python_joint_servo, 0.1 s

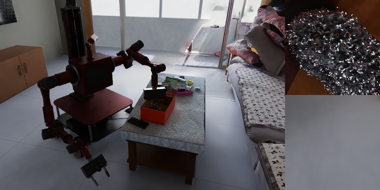R joints 112 -77 -85 -78 17 53 -8, 635 -420 -274, 74 0 -67, -1 -100 -1, 92. L joints -44 114 102 -56 -30 -73 -144, 656 97 72, 11 -9 -99, -62 -78 0, 55. Torso joints 0. Base. Head 40 42. Camera 1496 -984 877, -59 66 -46, 75 67 0
right.servo_j([1.950, -1.352, -1.488, -1.353, 0.292, 0.926, -0.146])
right.gripper.move(0.092)
left.servo_j([-0.762, 1.993, 1.776, -0.981, -0.531, -1.266, -2.522])
left.gripper.move(0.055)
torso.move(0.000)
base.move(0.000, 0.000, 0.000)
head.move(0.704, 0.734)

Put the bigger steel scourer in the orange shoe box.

left.gripper.move(0.054)
head.move(0.702, 0.732)
